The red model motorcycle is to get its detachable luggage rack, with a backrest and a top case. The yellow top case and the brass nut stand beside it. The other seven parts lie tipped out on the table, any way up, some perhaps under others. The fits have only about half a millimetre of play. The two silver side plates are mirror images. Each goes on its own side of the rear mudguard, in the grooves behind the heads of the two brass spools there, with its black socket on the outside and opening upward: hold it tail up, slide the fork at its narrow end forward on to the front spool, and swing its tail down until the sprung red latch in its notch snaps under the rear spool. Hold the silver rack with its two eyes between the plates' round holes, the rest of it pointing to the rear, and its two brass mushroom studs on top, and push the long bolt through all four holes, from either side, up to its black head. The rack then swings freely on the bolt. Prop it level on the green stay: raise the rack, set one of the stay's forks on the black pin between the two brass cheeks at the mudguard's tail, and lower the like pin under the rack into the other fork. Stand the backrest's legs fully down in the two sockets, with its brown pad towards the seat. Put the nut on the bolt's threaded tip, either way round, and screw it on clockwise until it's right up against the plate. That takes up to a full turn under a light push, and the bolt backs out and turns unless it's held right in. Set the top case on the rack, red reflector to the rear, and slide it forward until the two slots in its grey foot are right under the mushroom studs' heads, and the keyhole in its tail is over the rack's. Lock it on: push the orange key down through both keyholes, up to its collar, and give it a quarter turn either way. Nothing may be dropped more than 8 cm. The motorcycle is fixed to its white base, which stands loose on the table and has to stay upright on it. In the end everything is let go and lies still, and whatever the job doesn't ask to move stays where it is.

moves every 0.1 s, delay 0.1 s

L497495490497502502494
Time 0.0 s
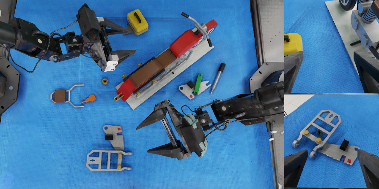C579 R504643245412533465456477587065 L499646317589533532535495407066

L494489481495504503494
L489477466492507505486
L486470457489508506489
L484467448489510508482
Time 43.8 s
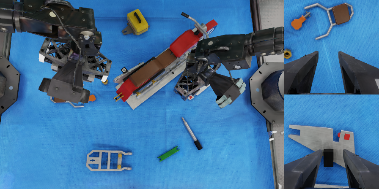C579 R548664284516597482427499432027 L458636286463592485411470535025

R502500498 L498507493502542497500
R501499499 L500515490498541498500
L502521488494541499500
L509536486487532498500
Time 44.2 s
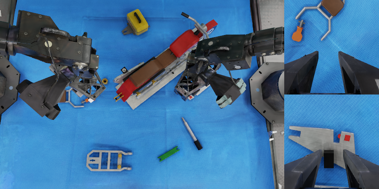C579 R548665284516597482427499432027 L458640283464593501439476575025

L514550483480524498500
L511556484481514498500
L505556486486508499500
L498544491493503499500
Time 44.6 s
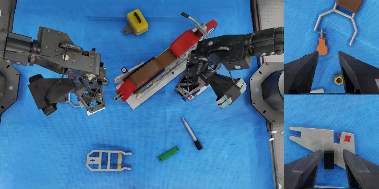C579 R548665284517597481427499432027 L462656277467594490458495591025

L494534495497500500500
L495520498
L497512500
L498507500
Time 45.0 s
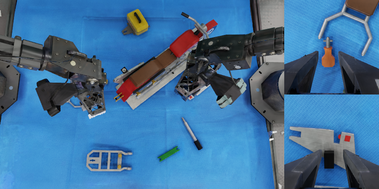C579 R548664284516597481427499432027 L461663276468594487458498591025

L498506500
L498505500
L498505500
L499504500
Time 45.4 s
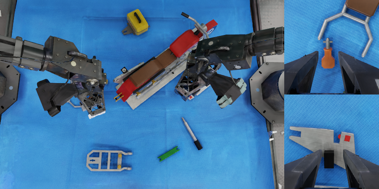C579 R548664284516597481427499432027 L461664276467594487458498591025

L499503500
hold
hold
hold
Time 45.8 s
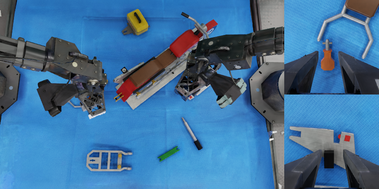C579 R548664284516597481427499432027 L461665276467593487458497591025

hold
R498502503 L499503499
R496504505 L498506499499501500500
R495505507 L497508498
R495505507501500500500 L497507498
R495506505 L497507498499499501500
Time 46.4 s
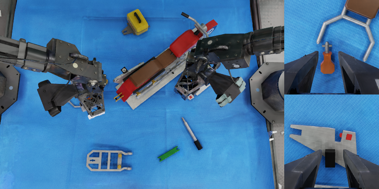C579 R548665285516597482427499431027 L460667276466593487459498591025

R497508503500500499500 L497507497
R497508503 L497507497
R497506503 L498504498
R497503502 L499502499
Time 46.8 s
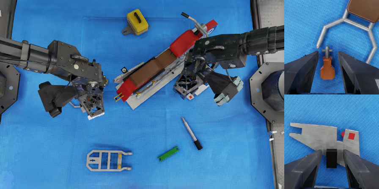C579 R548667286517597482428500431027 L459669275466593486458498591025

R497502501
R497501501
R497501501
R497501501
R498501501
hold
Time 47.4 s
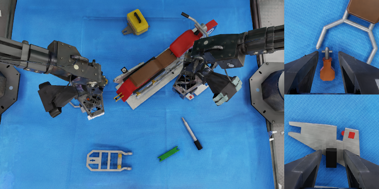C579 R548668286517597482427500431027 L459669275466593486458498591025

hold
hold
hold
R500500500500500500472 L500500499499500500475
R500500500500500500472 L500500499499500500475
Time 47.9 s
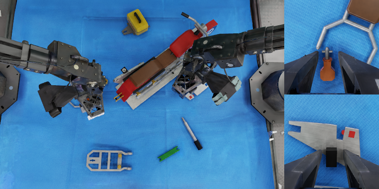C579 R547668286517597482427500431015 L459669275466593486458499591013

R500500500500500500485 L500500500500500500487
R499500500500500500487 L500500500500500500489
R499500500500500500487 L500500500500500500489
R500500500500500500487 L500500500500500500489
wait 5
R505491494 L500489500
R509483489 L500477500
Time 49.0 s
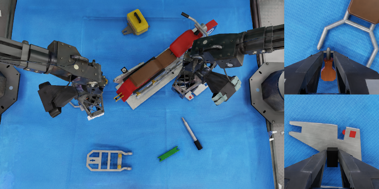C579 R547667286517597482427500432014 L459669275465593485459499591012

R512470483507499500490 L512466491501494499490
R513463477515497499490 L525460481503489496490
R504464479526496502490 L541472467504481494490
R494469484533496506490 L550484456503476493490
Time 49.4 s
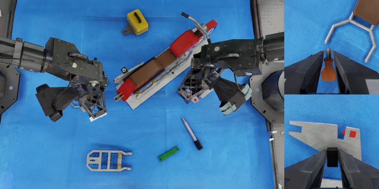C579 R550657281518598497426511434014 L464659270468593484447496584012

R484473490536498512490 L554495451502472494490
R479474492536498517490 L556499450501470495490
R477474493533499522490 L557499450500469495490
R476474493531499525490 L557498451498469495490
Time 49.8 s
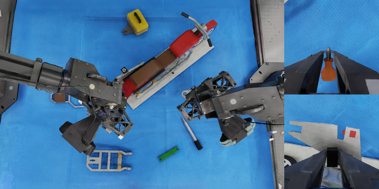C579 R545649278502592539421525444014 L481660254478595478419495559012

R477474493528499529490 L558497450496468495490
R477475493525499531490 L558496450495467496490
R479477493522497533490 L556496451494469496490
R480479494520496534490 L554496453493470496490
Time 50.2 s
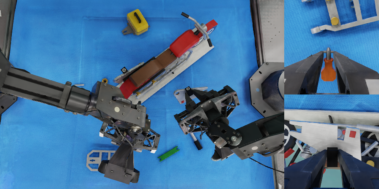C579 R536640276473572564412509453014 L499662238490594469402497521012

R481478493516494535490 L538506466494480497490
R481477492513493536490 L523513478496489497490
R484481493510492530490 L515513488497495497490
R487485493507492523490 L514508492497496496490
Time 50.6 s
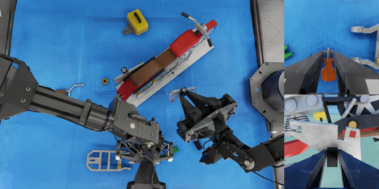C579 R529632274446544572416478450014 L506669230495593464400497504012

R493491495505494513490 L513498493498498495490
R497495497503496506490 L510496495499498496490
R500498497502497502490 L507497496499499497490
R501499498 L507496497
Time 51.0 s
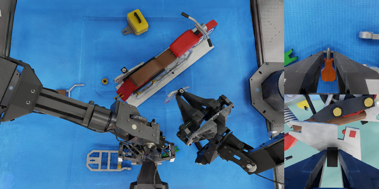C579 R527630273439536571421471447014 L508670229498593463400499502012

R501500498 L506496497
R501499498 L506496497
R501499498 L506496498
L506496498
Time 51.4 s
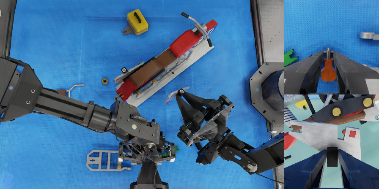C579 R527630273438535570422471445014 L508670229498593463400499502012

L506496498
L505496497
L505496497
L505496497499500498516
L505496497499500498516
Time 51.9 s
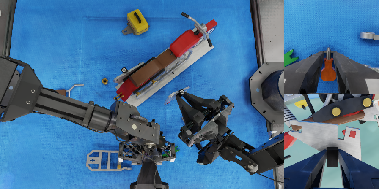C579 R528630273438535570422471444014 L508670229498593463400499502013

L505496497499500498513
L505492497
L505492497
L504493498
